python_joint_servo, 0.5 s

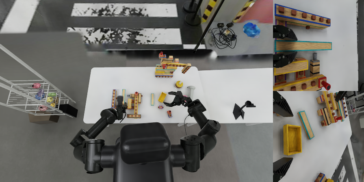R joints -28 -47 53 -57 -36 -12 44, 476 -252 61, 39 72 -58, 86 -51 -5, 106. L joints -10 38 -40 -109 71 36 53, 423 154 68, 59 -2 -81, -5 -100 0, 31. Camera 47 22 1337, 37 0 -93, -2 -100 -1
right.servo_j([-0.496, -0.816, 0.931, -0.999, -0.628, -0.210, 0.770])
right.gripper.move(0.106)
left.servo_j([-0.181, 0.663, -0.695, -1.911, 1.243, 0.626, 0.933])
left.gripper.move(0.031)

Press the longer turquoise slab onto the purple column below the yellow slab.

right.servo_j([-0.516, -0.766, 0.941, -0.909, -0.579, -0.269, 0.761])
left.servo_j([-0.181, 0.658, -0.703, -1.890, 1.227, 0.614, 0.918])
left.gripper.move(0.000)
